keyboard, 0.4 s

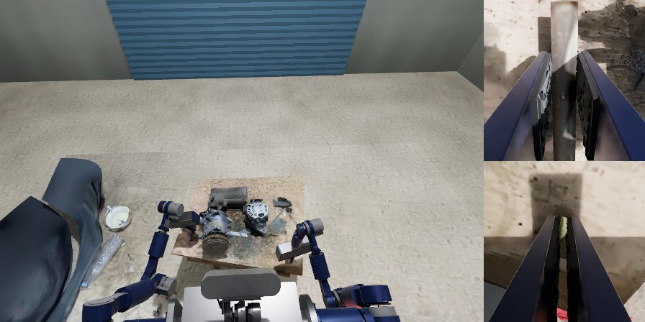R 229 1214 480, 0 100 1, 96 0 29, 3. L -257 1192 640, 25 95 19, 97 -25 -1, 13. Camera 1230, 0 73 68, 100 0 0

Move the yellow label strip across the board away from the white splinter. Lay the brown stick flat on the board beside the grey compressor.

R> d4 f1 s1 x3 L> f18 s5 x13
